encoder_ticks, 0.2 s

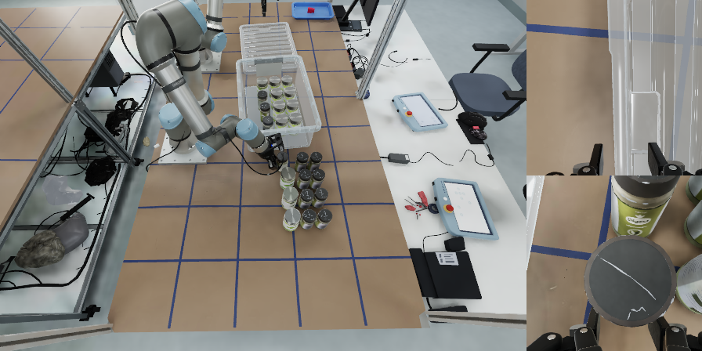R joints 46 -79 137 -163 -70 -49, 480 -527 55, 40 6 -91, 15 -99 0, 46. L joints -33 -113 -100 -58 90 51, 432 801 97, 0 -1 -100, 9 -100 1, 44. Camera 427 -1133 997, -1 50 -87, 100 -1 -2
2573,1147,3603,190,1251,1486,46,1675,763,914,1393,3067,2632,44

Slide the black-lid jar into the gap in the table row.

2602,1171,3575,185,1243,1513,46,1675,763,914,1393,3067,2632,44
